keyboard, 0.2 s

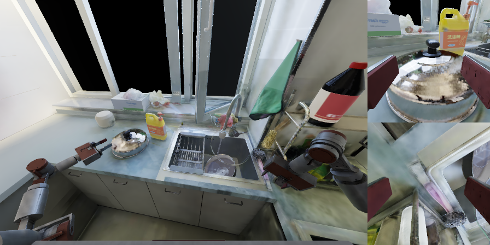R 437 599 327, 2 97 25, -74 -16 65, 84. L -539 568 587, 63 4 78, 78 0 -63, 71. Base. Camera 912, -2 58 82, 100 3 0

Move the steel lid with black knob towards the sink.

L> d7 r1 w6 q2 x1
